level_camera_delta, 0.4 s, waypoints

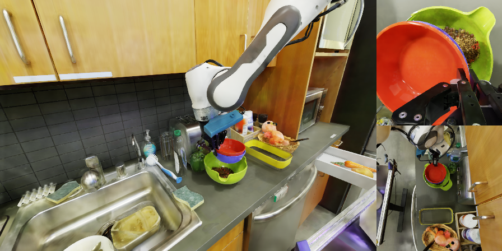R 96 326 547, 21 97 11, -87 24 -43, 8. Camera 630, -2 35 94, 100 6 0

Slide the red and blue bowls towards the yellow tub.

R506495500502499496493
